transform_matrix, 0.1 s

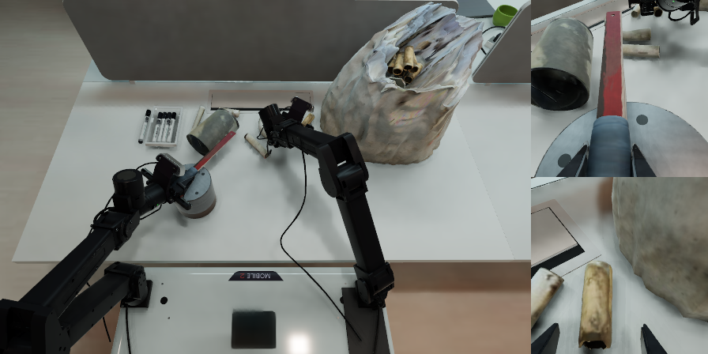R 545 -160 39, 68 -53 -51, -60 -80 4, 50. L 281 184 132, 73 -55 -42, -61 -79 -4, 26. Camera -158 -18 879, 51 -1 -86, 0 -100 1
right matrix: 0.423 -0.601 0.678 0.545 -0.280 -0.799 -0.533 -0.160 0.862 0.036 -0.506 0.039; gripper: 0.050
left matrix: 0.309 -0.614 0.726 0.281 -0.285 -0.788 -0.545 0.184 0.907 -0.039 -0.418 0.132; gripper: 0.026

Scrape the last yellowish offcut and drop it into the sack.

right matrix: 0.422 -0.586 0.692 0.558 -0.286 -0.810 -0.512 -0.162 0.861 0.018 -0.509 0.025; gripper: 0.042
left matrix: 0.341 -0.635 0.693 0.273 -0.286 -0.772 -0.567 0.180 0.895 -0.005 -0.445 0.123; gripper: 0.000
